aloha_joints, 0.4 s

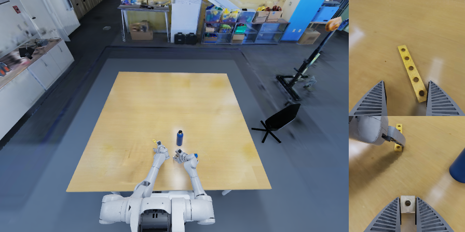R joints -85 -13 -12 -110 -33 -60 57, 516 -109 31, 43 39 -82, 68 -73 1, 30. L joints 69 -20 14 -72 -26 36 57, 626 70 20, 58 25 -78, 41 -91 0, 86. Camera -91 -61 1401, 64 -3 -77, -1 -100 2
[1.208, -0.341, 0.248, -1.259, -0.459, 0.635, 1.000, 0.72, -1.483, -0.229, -0.218, -1.926, -0.577, -1.041, 1.003, 0.25]

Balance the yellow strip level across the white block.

[1.208, -0.340, 0.248, -1.255, -0.459, 0.632, 0.999, 0.09, -1.478, -0.227, -0.215, -1.912, -0.569, -1.041, 1.009, 0.50]
